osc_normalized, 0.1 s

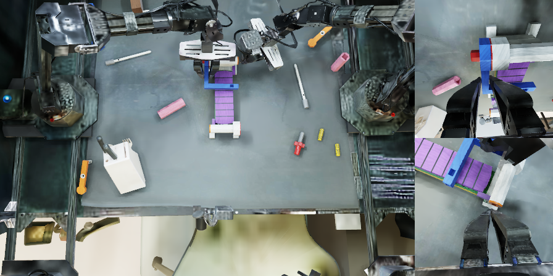R 124 -78 63, -19 59 -78, 92 40 7, 0. L 77 35 72, -25 1 -97, -3 -100 0, 12. Camera -291 28 1039, 18 1 -98, -1 -100 -1

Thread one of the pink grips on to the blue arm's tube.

[0.000, 0.000, 0.000, 0.000, 0.000, 0.000, 1.00, 0.000, 0.000, 0.000, 0.000, 0.000, 0.000, 1.00]
